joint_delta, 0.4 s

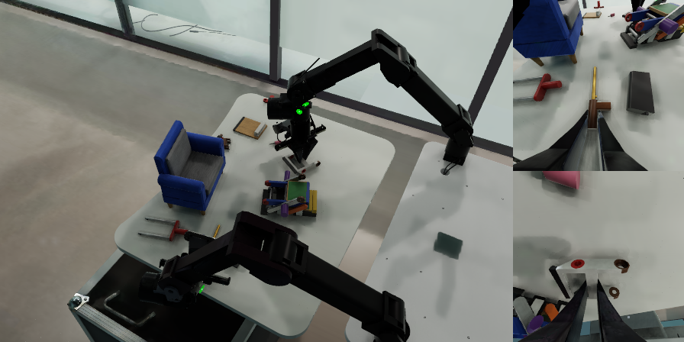R joints 18 138 102 -60 -8 52, 391 -129 22, -16 9 -98, -52 -85 1, 14. L joints 18 144 96 -43 58 99, 464 294 19, 23 -81 -54, -97 -21 -9, 14. Camera 58 757 1024, 32 -58 -75, -88 -48 0

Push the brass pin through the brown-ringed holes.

R514431542418458619486 L491393375469518435486
